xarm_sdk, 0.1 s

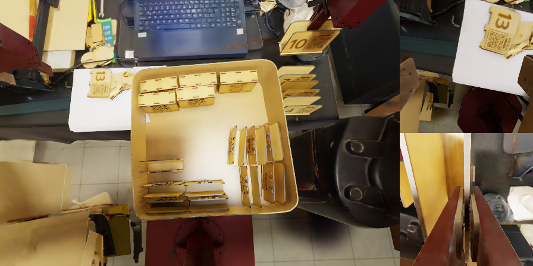R 672 -250 209, -1 0 -100, 100 4 -1, 2. L 573 370 181, 20 5 -98, 25 -97 0, 74. Base. Head 0 78. Camera 358 1 558, 21 -1 -98, -1 -100 0
right.set_servo_cartesian([671.6, -249.9, 208.9, -179.7, -0.1, 92.5])
right.set_gripper_position(28)
left.set_servo_cartesian([572.7, 370.4, 180.5, 180.0, -11.9, 14.7])
left.set_gripper_position(850)
base.move(0.0, 0.0, 0.0)
head.move(-0.1, 77.9)

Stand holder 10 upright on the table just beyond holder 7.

right.set_servo_cartesian([695.4, -275.2, 185.1, -179.8, 0.0, 91.0])
right.set_gripper_position(0)
left.set_servo_cartesian([572.9, 370.2, 180.5, 179.9, -11.9, 14.6])
